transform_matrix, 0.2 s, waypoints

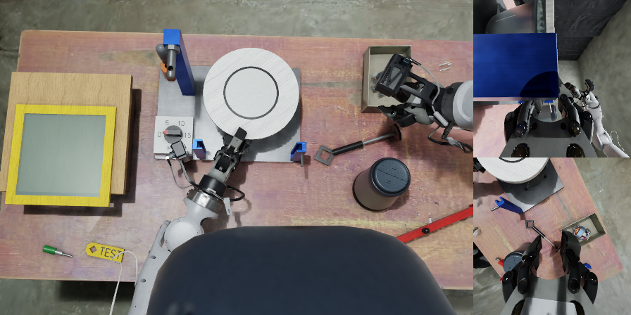R 461 -271 208, 28 50 -82, 87 -50 0, 37. L 403 20 127, 90 -44 1, -1 0 100, 10. Camera 188 23 1067, 17 0 -98, 3 -100 0
right matrix: 0.409 0.868 0.280 0.461 0.712 -0.496 0.498 -0.271 0.571 -0.004 -0.821 0.208; gripper: 0.037
left matrix: 0.442 -0.006 0.897 0.403 0.897 0.004 -0.442 0.020 -0.001 1.000 0.007 0.127; gripper: 0.010

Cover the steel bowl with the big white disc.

right matrix: 0.409 0.868 0.280 0.461 0.712 -0.496 0.497 -0.271 0.571 -0.004 -0.821 0.208; gripper: 0.038
left matrix: 0.439 -0.005 0.898 0.404 0.898 0.004 -0.439 0.022 -0.002 1.000 0.007 0.121; gripper: 0.000
